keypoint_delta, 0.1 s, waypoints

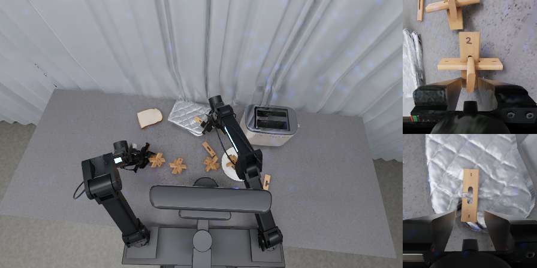R 39 965 482, -31 91 26, 55 -5 84, 41. L -242 1015 304, 53 77 35, -48 61 -63, 27. Camera 1054, 1 92 39, 100 -1 0

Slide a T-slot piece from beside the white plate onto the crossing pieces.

R502512500497499493506502498 L501503500505492508494506492
